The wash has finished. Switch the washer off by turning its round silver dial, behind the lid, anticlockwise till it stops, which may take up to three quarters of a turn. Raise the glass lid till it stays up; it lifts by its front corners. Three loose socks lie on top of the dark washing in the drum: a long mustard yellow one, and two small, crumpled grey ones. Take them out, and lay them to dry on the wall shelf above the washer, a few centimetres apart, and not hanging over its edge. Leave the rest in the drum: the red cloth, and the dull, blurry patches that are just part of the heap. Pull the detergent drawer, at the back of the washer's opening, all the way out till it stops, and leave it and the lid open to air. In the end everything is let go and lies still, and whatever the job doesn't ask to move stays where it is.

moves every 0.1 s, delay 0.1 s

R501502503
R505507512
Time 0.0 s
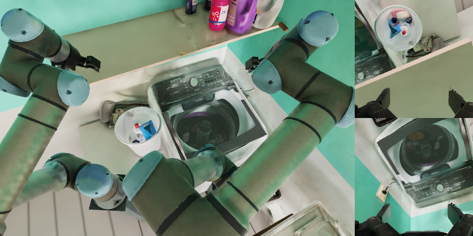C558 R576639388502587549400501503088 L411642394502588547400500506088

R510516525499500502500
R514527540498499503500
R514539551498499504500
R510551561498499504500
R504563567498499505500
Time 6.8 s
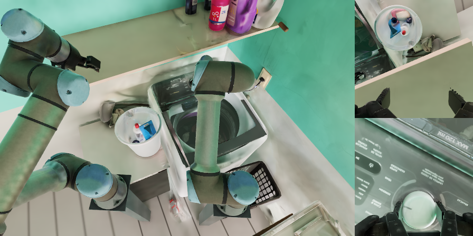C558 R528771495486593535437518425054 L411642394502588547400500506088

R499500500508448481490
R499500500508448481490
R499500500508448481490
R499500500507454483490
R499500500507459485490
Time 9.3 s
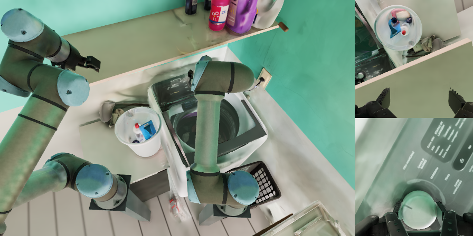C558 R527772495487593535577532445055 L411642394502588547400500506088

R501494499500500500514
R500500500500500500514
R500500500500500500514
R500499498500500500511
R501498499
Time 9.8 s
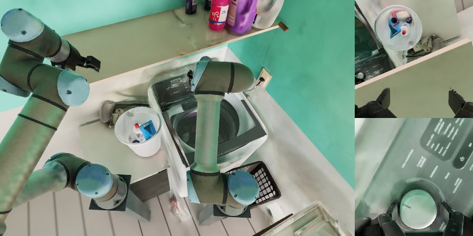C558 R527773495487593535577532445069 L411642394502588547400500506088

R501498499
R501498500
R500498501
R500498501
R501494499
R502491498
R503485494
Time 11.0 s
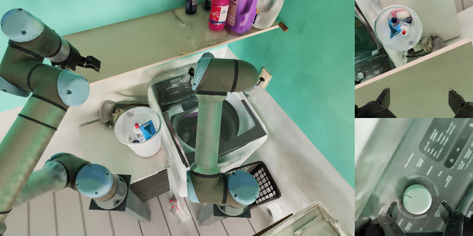C558 R529761490487593536577532445068 L411642394502588547400500506088

hold
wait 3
R507503497499500500500
R524507491497501502500
R548513480493502504500
R571516468491504507500
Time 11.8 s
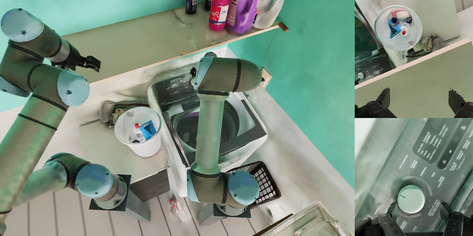C558 R534762488486593533577532444068 L411642394502588547400500506088

R587518454489505510500
R597519440489507513500
R600517427489508517500
R595512417491510520500
R587506410494513523500
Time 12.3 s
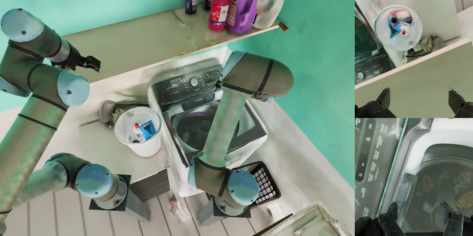C558 R574771462469593520564536432068 L411642394502588547400500506088

R575499408498515524500
R563493410501517525500
R551487415505519525500
R542482423508521523500
R533478433510521520500
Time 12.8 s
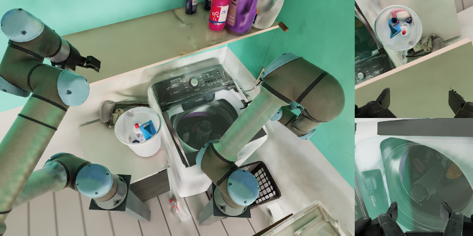C558 R603769421442575532527554420068 L411642394502588547400500506088

R527477444511521517500
R522478454511520514500
R517480465510517511500
R512484475508513507500
R507490486505508504500
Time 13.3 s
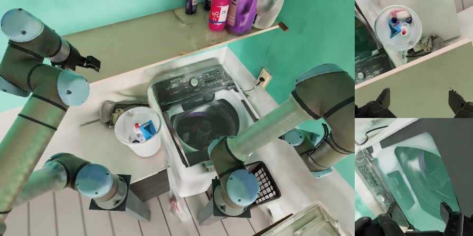C558 R614760398441553561489569429068 L411642394502588547400500506088

R503495493502504501500
R501498499
hold
hold
hold
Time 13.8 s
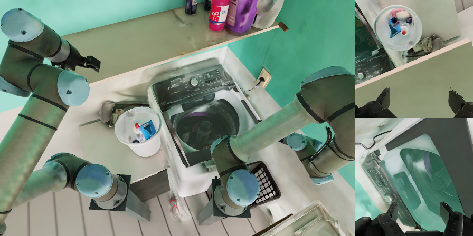C558 R615758396443550566484571432068 L411642394502588547400500506088

R504503500499502503500
R515513502498507512500
R532527503496515524500
R546543503494521535500
R553556500492525541500
R554567496492527545500
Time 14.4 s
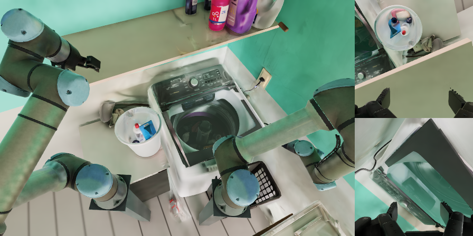C558 R625766396443538573457561434068 L411642394502588547400500506088

R549573492493527546500
R541571489494524542500
R529560490496518534500
R517540493497511522500
R506519497499505510500
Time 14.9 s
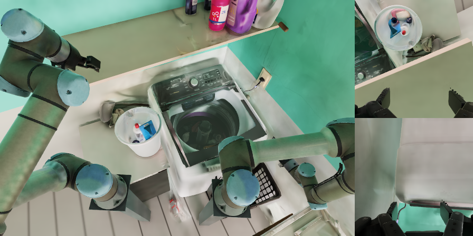C558 R646798392459510591409506458068 L411642394502588547400500506088

R501505499499502503500
hold
hold
hold
hold
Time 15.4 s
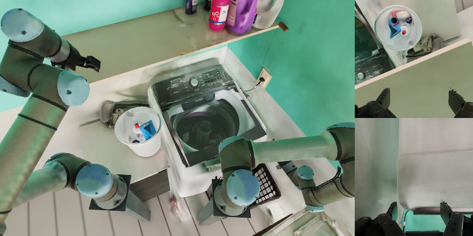C558 R647801392461509592408500461068 L411642394502588547400500506088

R500498502496500498460
R500496504492500496460
R498496505490500496460
R497498505492500497460
R497500505494499497466
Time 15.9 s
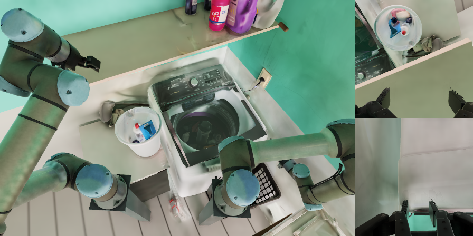C558 R647800393462518591408500462031 L411642394502588547400500506088

R498500505495499497472
R498500505495499498488
R498500504496500499500
R498499503496500499500
R499500503497500498500
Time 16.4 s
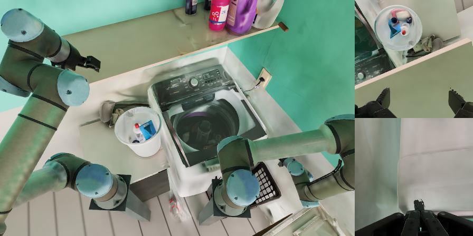C558 R646800395462526589408500461000 L411642394502588547400500506088

R498499503497500498500
R499500503497500498500
R498499503497500499500
R499500503
R498500503498499499500
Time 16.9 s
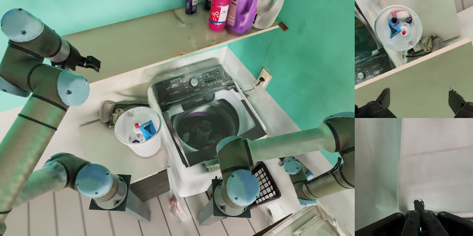C558 R646800396464531588408500462000 L411642394502588547400500506088

R499500503497499499500
R498500503497500499500
R499500503497500499500
R498500502497500498500
R498500502497499499500
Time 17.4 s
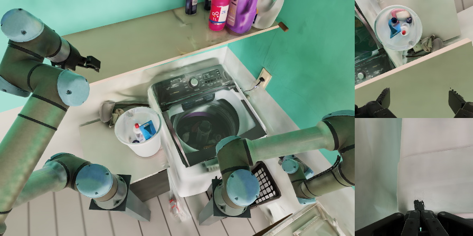C558 R645800397464535587408500462000 L411642394502588547400500506088

R499499502
hold
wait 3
R500500501
R499500502500501499500
R499500502
